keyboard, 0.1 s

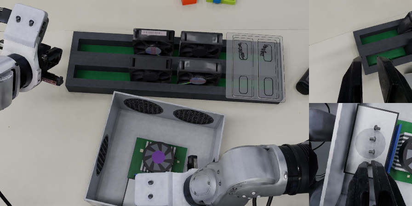R 19 665 71, -42 91 -1, -1 1 100, 6. L -172 568 303, 26 69 68, 94 -1 -34, 17. Camera 721, 0 94 34, 100 0 0

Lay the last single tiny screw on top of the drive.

R> z12
